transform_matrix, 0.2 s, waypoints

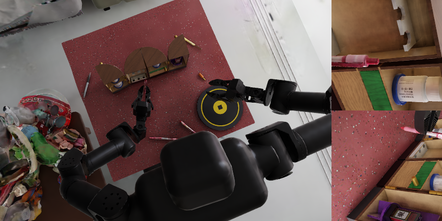R 305 -251 143, 53 63 -57, 76 -64 0, 39. L 432 32 91, 82 -40 -41, -47 -88 -9, 9. Camera 138 42 1349, 12 -5 -99, -38 -92 0
right matrix: 0.369 0.765 0.528 0.305 0.440 -0.645 0.625 -0.251 0.818 0.002 -0.575 0.143; gripper: 0.039
left matrix: 0.323 -0.474 0.819 0.432 -0.269 -0.876 -0.401 0.032 0.907 -0.091 -0.411 0.091; gripper: 0.009

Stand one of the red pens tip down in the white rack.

right matrix: 0.369 0.765 0.528 0.305 0.440 -0.644 0.625 -0.251 0.819 0.002 -0.574 0.143
left matrix: 0.324 -0.404 0.855 0.445 -0.179 -0.914 -0.364 0.028 0.929 -0.035 -0.369 0.090; gripper: 0.000
